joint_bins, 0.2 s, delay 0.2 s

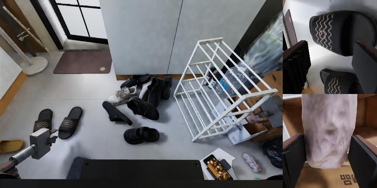R joints -121 30 126 -96 68 86 -97, 502 -679 263, 14 3 -99, 98 13 14, 41. L joints -46 -73 89 -94 50 0 21, 453 557 127, 75 -14 -65, -63 12 -76, 42. Torso joints 34. Base. Camera 153 -1 971, 59 0 -81, 0 -100 0

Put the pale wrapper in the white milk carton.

148 124 107 139 126 121 116 0 128 128 128 128 128 128 128 142 128 128 128 128
